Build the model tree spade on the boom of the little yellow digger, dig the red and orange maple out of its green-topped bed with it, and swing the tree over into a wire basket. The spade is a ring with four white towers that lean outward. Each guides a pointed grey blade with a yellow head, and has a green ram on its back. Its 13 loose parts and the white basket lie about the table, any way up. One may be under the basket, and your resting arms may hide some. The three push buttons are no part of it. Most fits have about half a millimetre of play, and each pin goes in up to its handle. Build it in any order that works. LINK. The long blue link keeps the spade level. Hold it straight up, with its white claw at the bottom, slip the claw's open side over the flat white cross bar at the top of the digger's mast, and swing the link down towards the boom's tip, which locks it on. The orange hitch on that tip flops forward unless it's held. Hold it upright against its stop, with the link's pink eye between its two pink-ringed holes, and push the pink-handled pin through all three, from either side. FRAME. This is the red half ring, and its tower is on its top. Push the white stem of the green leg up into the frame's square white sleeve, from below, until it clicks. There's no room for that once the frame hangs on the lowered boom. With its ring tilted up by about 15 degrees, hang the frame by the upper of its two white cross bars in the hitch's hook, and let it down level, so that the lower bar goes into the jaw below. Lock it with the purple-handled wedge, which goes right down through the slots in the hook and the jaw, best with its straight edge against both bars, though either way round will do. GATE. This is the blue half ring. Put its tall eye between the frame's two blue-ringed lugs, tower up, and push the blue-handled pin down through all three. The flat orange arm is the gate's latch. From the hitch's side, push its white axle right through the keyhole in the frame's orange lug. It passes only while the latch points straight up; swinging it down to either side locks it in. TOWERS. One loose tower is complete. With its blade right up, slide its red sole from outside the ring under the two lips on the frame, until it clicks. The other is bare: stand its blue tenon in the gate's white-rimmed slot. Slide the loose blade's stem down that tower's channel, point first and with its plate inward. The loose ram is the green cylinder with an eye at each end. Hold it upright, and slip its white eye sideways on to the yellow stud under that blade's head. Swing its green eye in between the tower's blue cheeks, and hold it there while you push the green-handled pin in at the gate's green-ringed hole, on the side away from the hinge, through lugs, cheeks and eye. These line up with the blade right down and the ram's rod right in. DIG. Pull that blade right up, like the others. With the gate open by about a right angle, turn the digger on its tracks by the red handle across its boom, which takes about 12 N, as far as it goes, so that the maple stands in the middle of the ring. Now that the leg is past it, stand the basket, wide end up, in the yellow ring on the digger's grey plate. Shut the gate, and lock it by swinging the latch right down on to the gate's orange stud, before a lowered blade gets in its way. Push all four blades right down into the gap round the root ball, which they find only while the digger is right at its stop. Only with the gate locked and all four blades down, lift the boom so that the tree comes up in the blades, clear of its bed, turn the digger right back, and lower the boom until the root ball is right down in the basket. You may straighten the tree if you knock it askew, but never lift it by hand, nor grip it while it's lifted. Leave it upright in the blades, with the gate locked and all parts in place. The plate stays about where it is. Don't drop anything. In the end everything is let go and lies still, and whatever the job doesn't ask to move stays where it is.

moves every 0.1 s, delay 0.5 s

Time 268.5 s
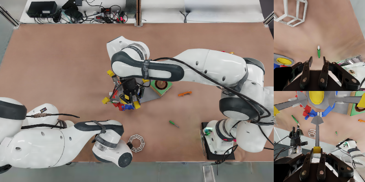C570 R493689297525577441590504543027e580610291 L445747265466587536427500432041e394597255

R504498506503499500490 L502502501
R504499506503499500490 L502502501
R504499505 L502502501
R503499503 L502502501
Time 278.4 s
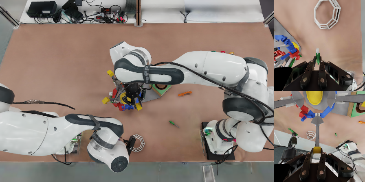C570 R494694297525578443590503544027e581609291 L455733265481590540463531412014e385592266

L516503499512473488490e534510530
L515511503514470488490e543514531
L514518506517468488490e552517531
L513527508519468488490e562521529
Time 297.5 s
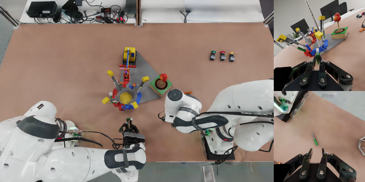C570 R548748288512598484417501444038e611592273 L479735286497539592591539487014e412610244

R499501500501497502500
hold
hold
hold
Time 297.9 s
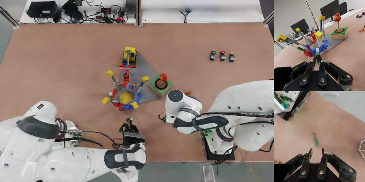C570 R548748288511598484419500441038e611592273 L479735286497539592591539487014e412610244

hold
hold
hold
hold
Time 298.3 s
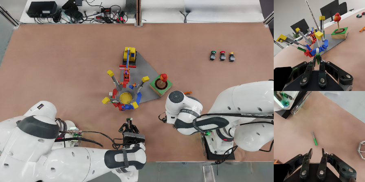C570 R548748288510598485421499439038e611592273 L479735286497539592591539487014e412610244

hold
R503504498
R506510496
R509517494
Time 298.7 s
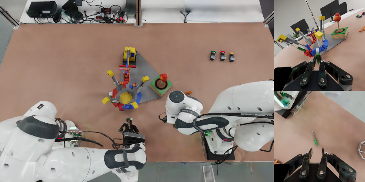C570 R548748288510598485421499439038e610592273 L479735286497539592591539487014e412610244

R510522492
R508520493
R505521493
R502520493
R501520494
R501519494
R501518494
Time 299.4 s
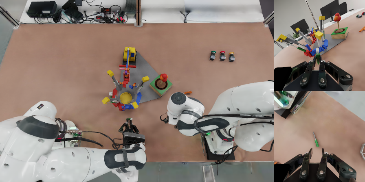C570 R551752287509599487421499439038e609592274 L479735286497539592591539487014e412610244

R501517494
R501517494
R501515494
R501512494
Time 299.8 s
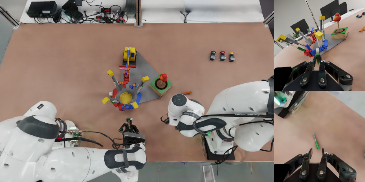C570 R552755287509599487421499439038e606593275 L479735286497539592591539487014e412610244

R501510495
R500507496
R500506496
R499506496
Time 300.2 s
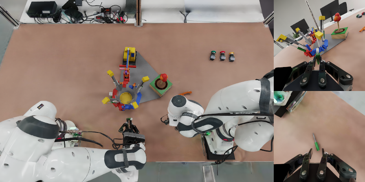C570 R552758286509599486421499439038e603594277 L479735286497539592591539487014e412610244

R499506496
R499506496
R499505497
R498503498
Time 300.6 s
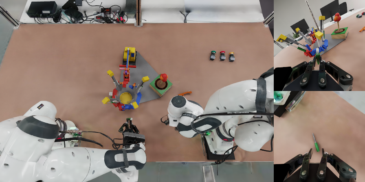C570 R552759286509599486421499439038e602595278 L479735286497539592591539487014e412610244

R498501500
R497500501
R497499502
R498499502
hold
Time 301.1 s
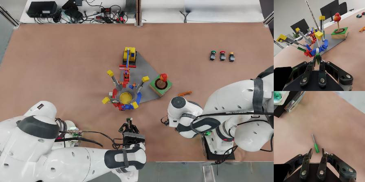C570 R553761285510598486421499439038e601595279 L479735286497539592591539487014e412610244

hold
hold
hold
hold
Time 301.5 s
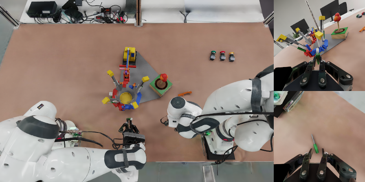C570 R552761285510599486421499439038e600596279 L479735286497539592591539487014e412610244

hold
hold
R501500499500500499462
R501499499500501499462
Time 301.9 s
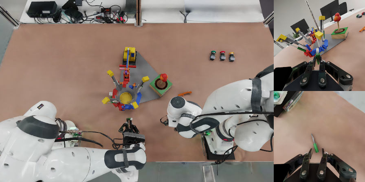C570 R552760285510599486420499440038e600596279 L479735286497539592591539487014e412610244

R501499499500501499463
R500499500500501500478
R500499500500500500487
R500499500500500500488
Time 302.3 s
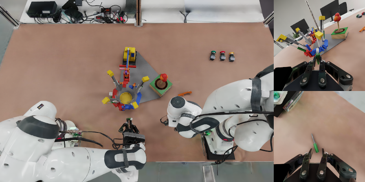C570 R552761285510599486420499439037e600596279 L479735286497539592591539487014e412610244

R500499500500500500488
hold
hold
hold
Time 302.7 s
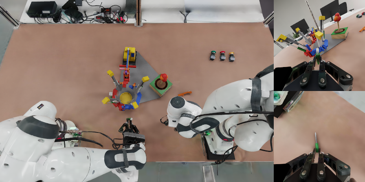C570 R552761285510598486420499440012e600596279 L479735286497539592591539487014e412610244

hold
R498493502
R495487503
R492478506
R490470508
R491469509
R493470508
R497478506
R500486503
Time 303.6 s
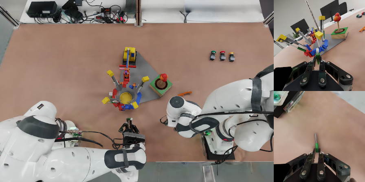C570 R551759285511598485420500440012e601595278 L479735286497539592591539487014e412610244

R502492502
R503495501
R503496501
R503496501
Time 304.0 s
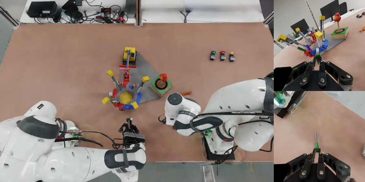C570 R548752287511598485420500440012e606593276 L479735286497539592591539487014e412610244

R503496501
R503496500
R503497500
R503498499
R502499499
hold
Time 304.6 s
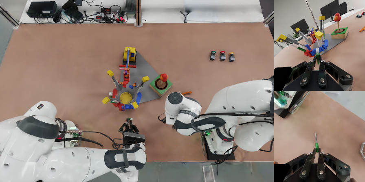C570 R548751287511598485420500440012e608593275 L479735286497539592591539487014e412610244

hold
R499501499
R498501499
hold
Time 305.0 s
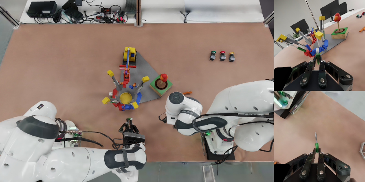C570 R548750288510598486420500440012e609592274 L479735286497539592591539487014e412610244

hold
hold
hold
hold
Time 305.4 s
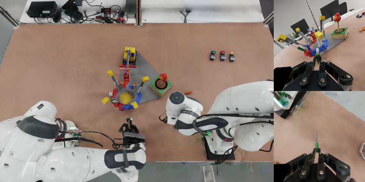C570 R549750287510598486420500440012e609592274 L479735286497539592591539487014e412610244

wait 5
R501507499
R504513497
R507519495
R508523494
R509523494
R508521495
R506518496
R505515497
R504514498
R504514498
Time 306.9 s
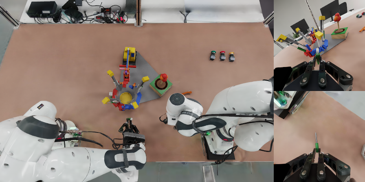C570 R550754286510598486420500440012e607593275 L479735286497539592591539487014e412610244

R504513498
R504511498
R504508499
R504506499501500500514
